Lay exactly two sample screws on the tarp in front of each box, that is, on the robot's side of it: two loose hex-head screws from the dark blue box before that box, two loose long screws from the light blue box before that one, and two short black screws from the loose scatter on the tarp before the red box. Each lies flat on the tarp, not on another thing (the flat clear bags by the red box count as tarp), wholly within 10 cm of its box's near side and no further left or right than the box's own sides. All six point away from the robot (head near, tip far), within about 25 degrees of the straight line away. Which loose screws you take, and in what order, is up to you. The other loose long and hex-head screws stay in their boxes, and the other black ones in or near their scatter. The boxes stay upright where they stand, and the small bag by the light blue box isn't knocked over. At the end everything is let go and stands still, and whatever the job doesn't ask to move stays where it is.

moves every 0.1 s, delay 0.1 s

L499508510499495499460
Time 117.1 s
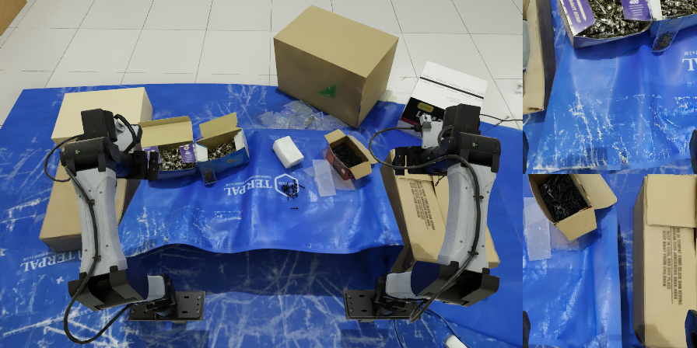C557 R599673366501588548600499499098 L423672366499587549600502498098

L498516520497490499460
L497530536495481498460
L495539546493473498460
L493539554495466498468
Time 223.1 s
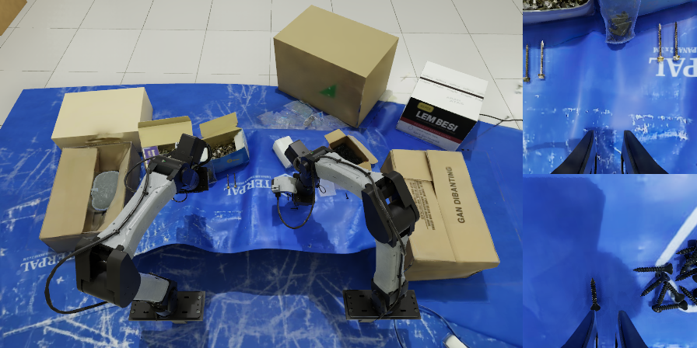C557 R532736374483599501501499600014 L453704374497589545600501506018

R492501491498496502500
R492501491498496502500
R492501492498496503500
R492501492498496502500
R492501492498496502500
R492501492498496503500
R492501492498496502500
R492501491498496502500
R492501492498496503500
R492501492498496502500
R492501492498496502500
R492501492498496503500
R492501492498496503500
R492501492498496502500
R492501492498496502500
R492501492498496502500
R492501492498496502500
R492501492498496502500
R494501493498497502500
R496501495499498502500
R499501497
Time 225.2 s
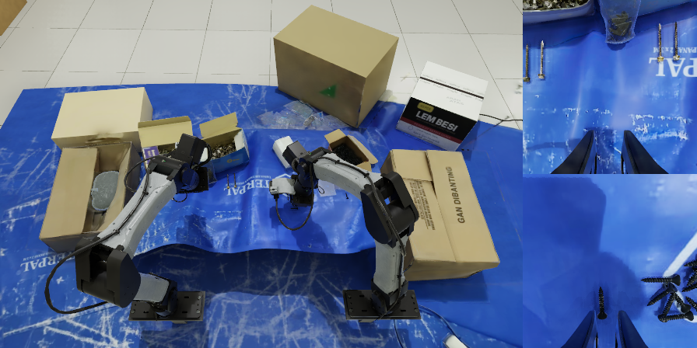C557 R530736373482598500499500600014 L453704374497589545600501506018

R499501497
R499501498
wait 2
R499503498499498501500
R499506498499497500500
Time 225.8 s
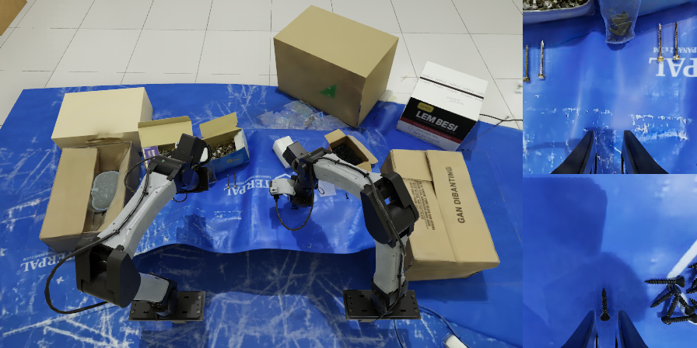C557 R530736372482598499498501600014 L453704374497589545600501506018

R499507498499497500500
R499509498498497500500
R499510498498497499500
R499509498498497499500
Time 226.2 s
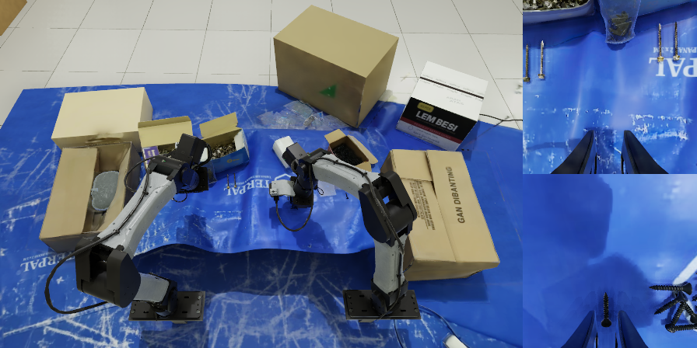C557 R530738372482598497496502600014 L453704374497589545600501506018

R500509498
R500508499498499499500
R500508498
R500509498
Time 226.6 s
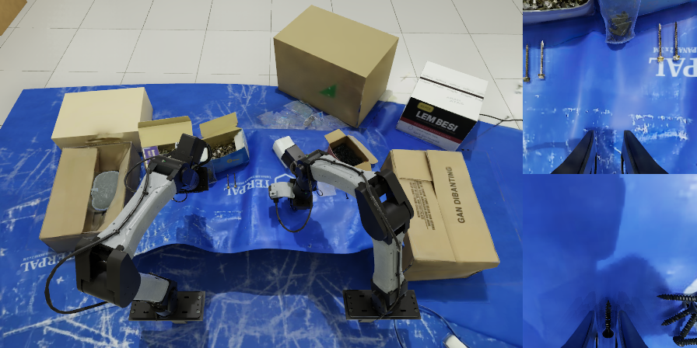C557 R530741371483598495494504600014 L453704374497589545600501506018

R500507498498500499500
R500508497
R501510497497500498500
R500500500500500500500
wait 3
R500500500500500500495
R500501500500500500495
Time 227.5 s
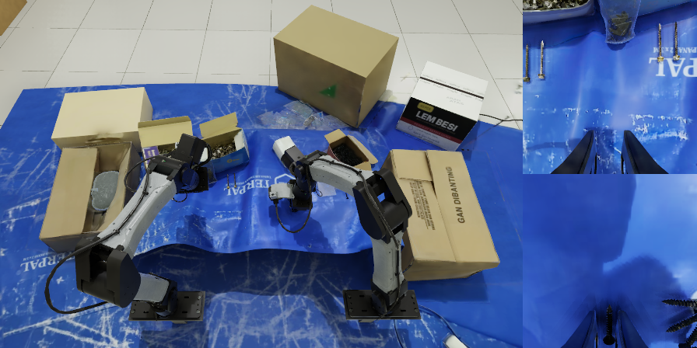C557 R530742371484599494494505600013 L453704374497589545600501506018

R500500500500500500493
R500500500500500500494
R500500500500500500495
hold
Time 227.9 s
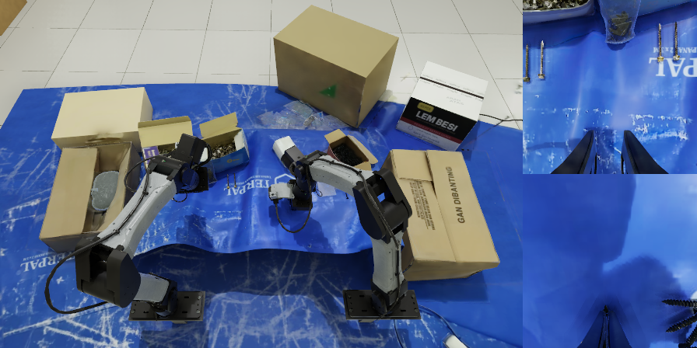C557 R530742371484599494494505600002 L453704374497589545600501506018

hold
hold
R500501500500500500504
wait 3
R498480503505500503500
R496460506510500507500
R504441512510512506500
R513426518509524504500
R526440517505536500500
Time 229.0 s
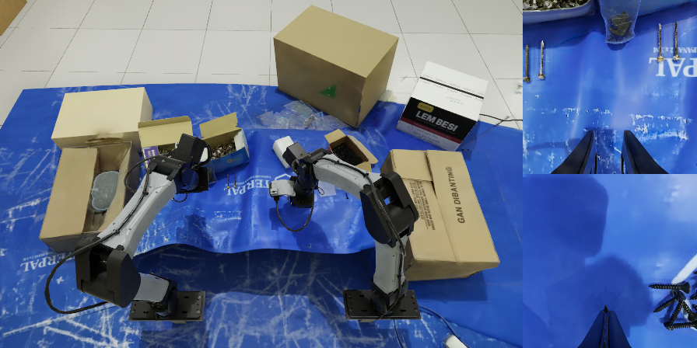C557 R531732371481598498500502600002 L453704374497589545600501506018

R536457520504543498500
R546474516503548497500
R548483515504551497500
R550486512505552499500
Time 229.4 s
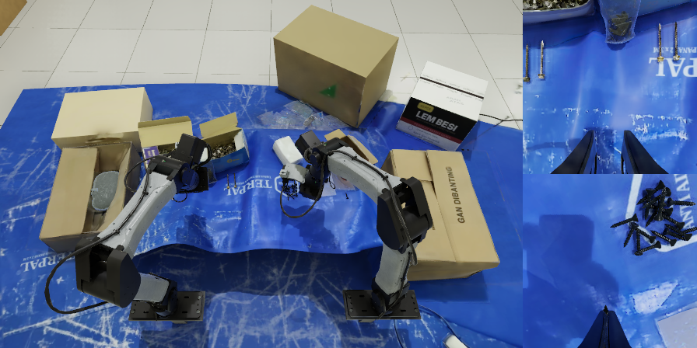C557 R540725374485599505535501594002 L453704374497589545600501506018

R549487515507552500500
R549486516508552502500
R549486515508552503500
R549486515508552504500
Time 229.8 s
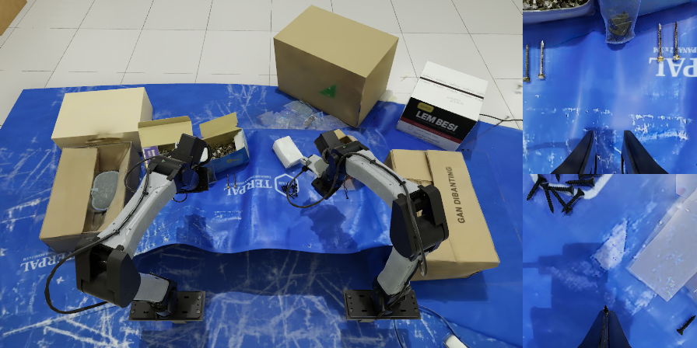C557 R552724376489598515575498566002 L453704374497589545600501506018

R549486514509552505500
R541495513508544504500
R533504511507536503500
R522519506502523501500
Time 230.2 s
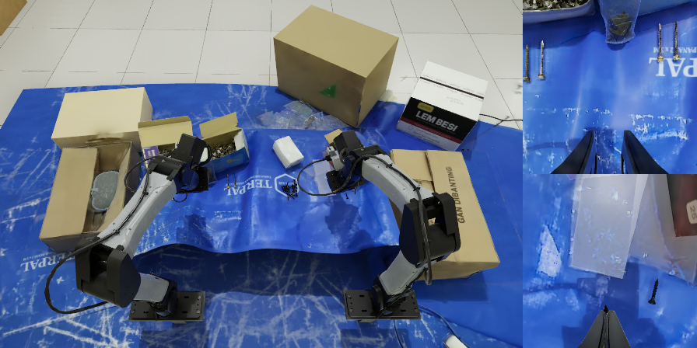C557 R563725380494597525596500526002 L453704374497589545600501506018

R517528502498515498500
R512526501498509498500
R511523501499506497500
R511511501500505497500
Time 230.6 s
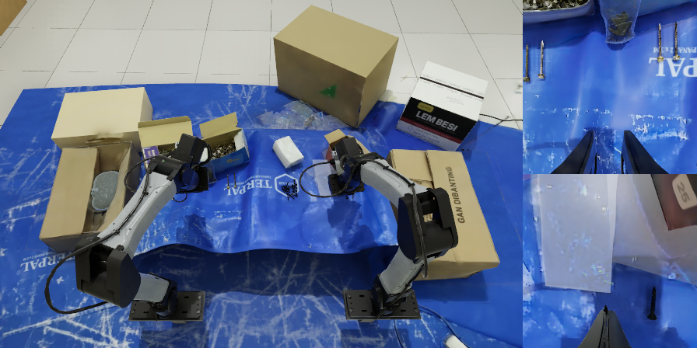C557 R565734381496597524599501515002 L453704374497589545600501506018

R511503502501505498500
R510500503501505498500
R510499503501505498500
R510499503501505498500
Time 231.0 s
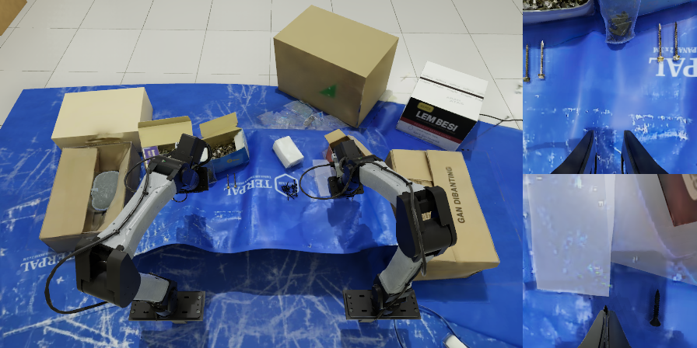C557 R565736380496597523599501514002 L453704374497589545600501506018

R510499503501505498500
R510499503501504498500
R510499503501504498500
R510499503501504497500
R510499503501504497500
R510499503501504498500
R509498503502504498500
R509498503502504498500
R510498503501504498500
R509498503501504498500
R509498503502504498500
R509498503502504498500
R509498503501504498500
R509498503501504498500
R509497503501504498500
R509497503501504498500
R509497503501504498500
R509497503501504498500
R509497503501504498500
R508497503502504498500
R506497502501503498500
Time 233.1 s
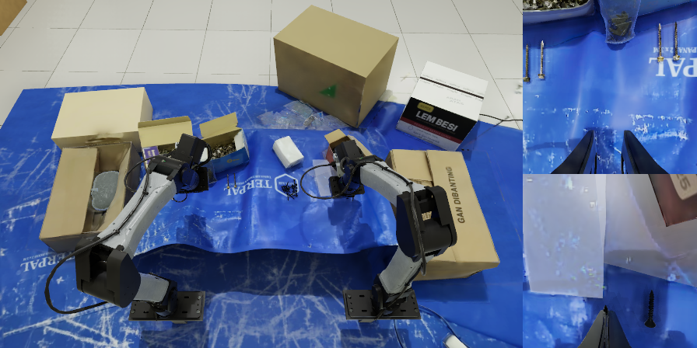C557 R566736381497597524599500512002 L453704374497589545600501506018

R504498501
R503500503
R503503504501501498500
R504504504
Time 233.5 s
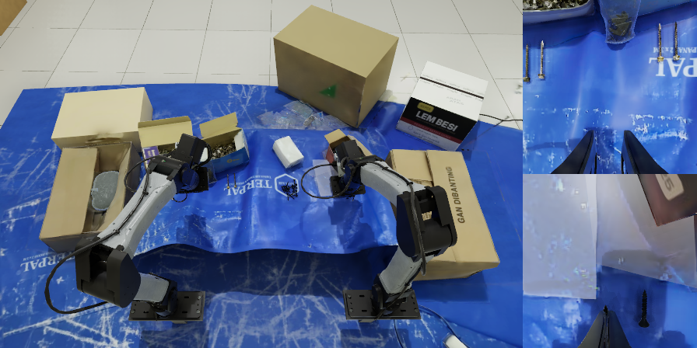C557 R567736381499597524599499510002 L453704374497589545600501506018

R503506504500500497500
R503507504
R503506504
R502506503500500498500
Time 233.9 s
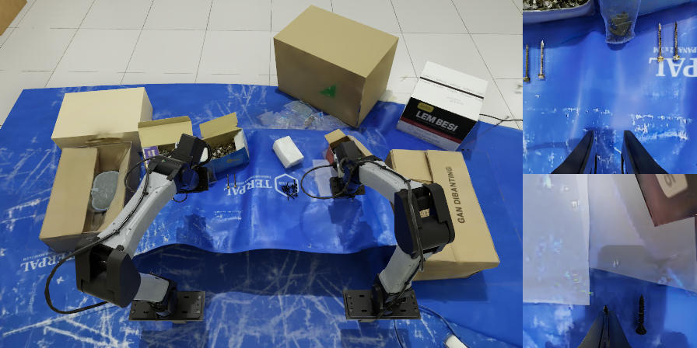C557 R568738381500597523599497510002 L453704374497589545600501506018

R502507501499500498500
R502508501
R501508501498500499500
R501508500
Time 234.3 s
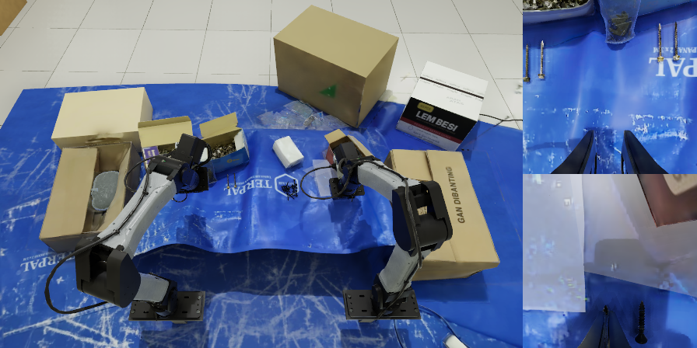C557 R568740381502598521599496510002 L453704374497589545600501506018

R500500500500500500500
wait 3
R500500500500500500514
R500500500500500500514
R500500500500500500508
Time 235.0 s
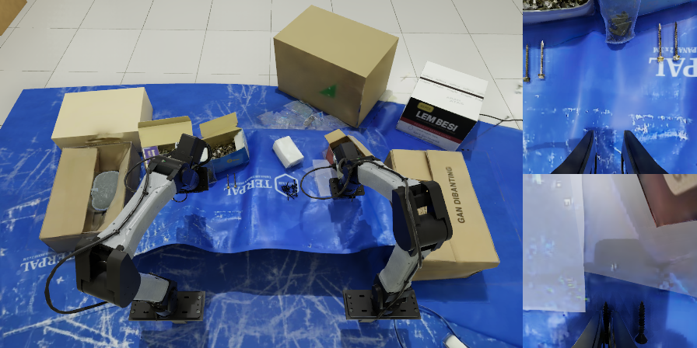C557 R568740381502598521599496510010 L453704374497589545600501506018

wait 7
R499483504506500501500
R498467507511500503500
R497445508514500504500
R497429508516500504500
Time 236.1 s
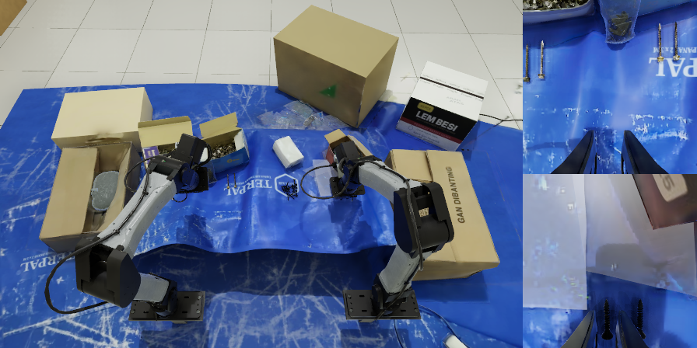C557 R568737382501597525599497510014 L453704374497589545600501506018

R498430498513500503500
R499433492511500503500
R501464478503500501500
R502491472497500499500
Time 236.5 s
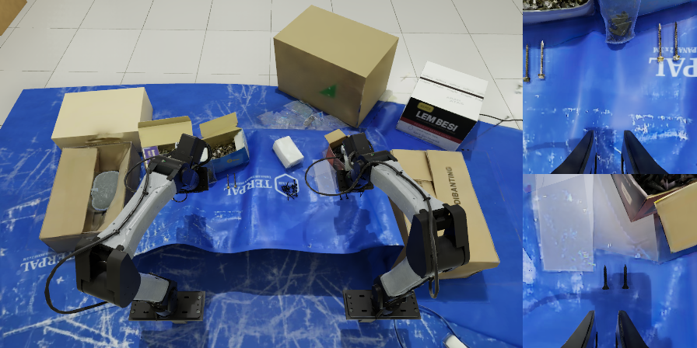C557 R569720378499595531600498509014 L453704374497589545600501506018

R501500474497500499500
R501500476
R499494486
R498492493
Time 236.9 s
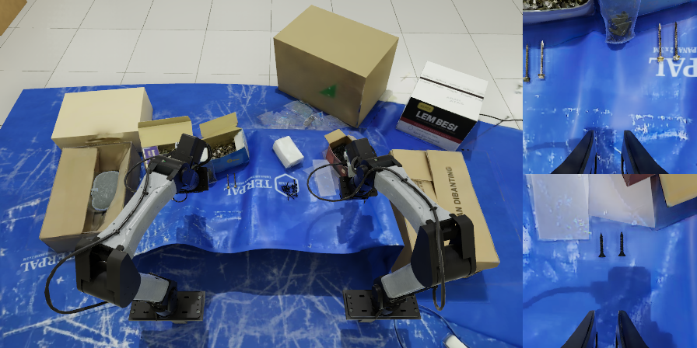C557 R570720371500596527600497508014 L453704374497589545600501506018

R498495495
R498496495
R498496495
R498496495
R498496495
R498496495
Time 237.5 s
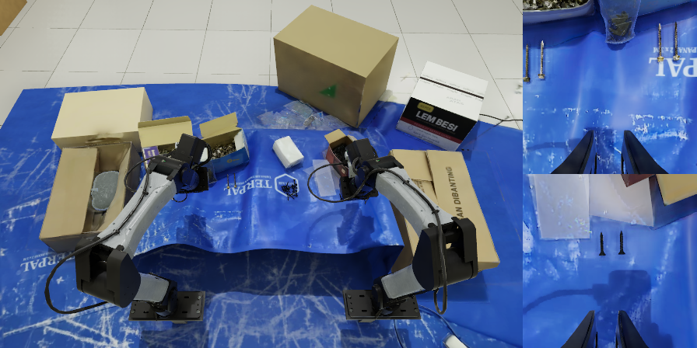C557 R570720370500596527600497508014 L453704374497589545600501506018

R499496496
R500497498
hold
hold
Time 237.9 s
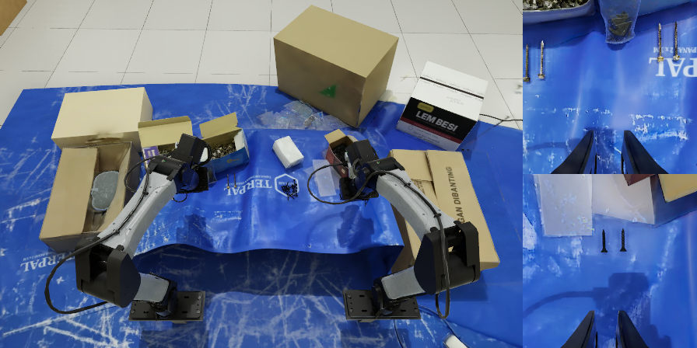C557 R570719369500596529600497509014 L453704374497589545600501506018

hold
hold
hold
hold
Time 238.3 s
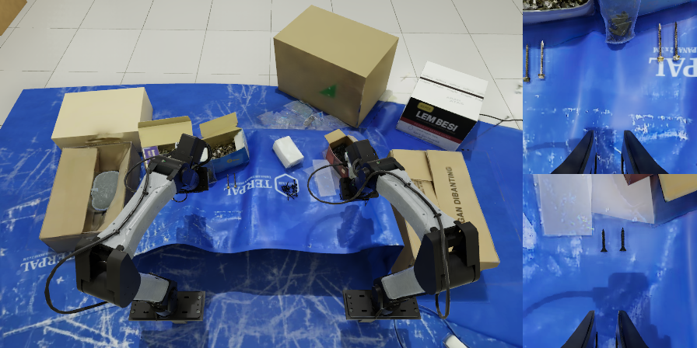C557 R570719369500596528600497509014 L453704374497589545600501506018

hold
hold
hold
hold
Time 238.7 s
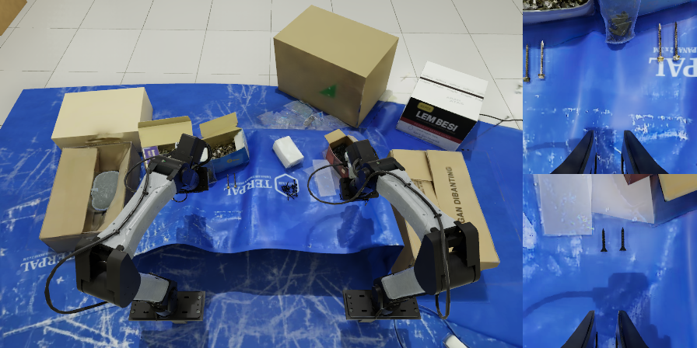C557 R570718369500596529600497509014 L453704374497589545600501506018

hold
hold
hold
hold
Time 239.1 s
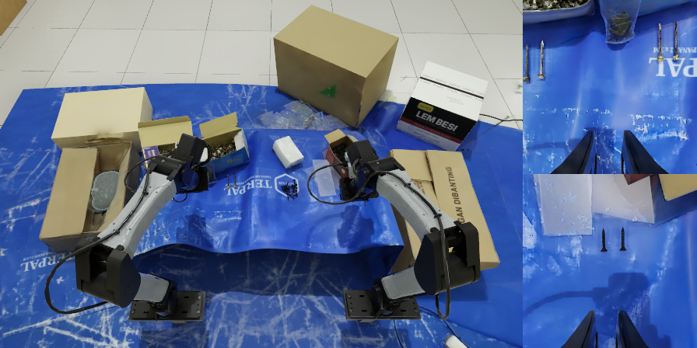C557 R570719369500596529600497509014 L453704374497589545600501506018

done
